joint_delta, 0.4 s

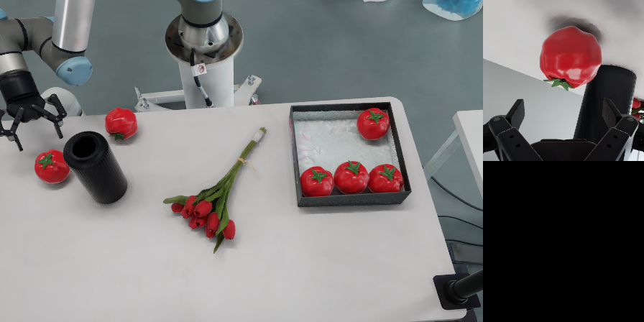R joints 68 -120 -120 -1 144 104, 558 -133 99, 56 65 -51, -82 50 -27, 88. Camera 834 496 973, -44 -19 -88, -41 91 1

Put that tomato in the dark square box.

R590629497263291557500
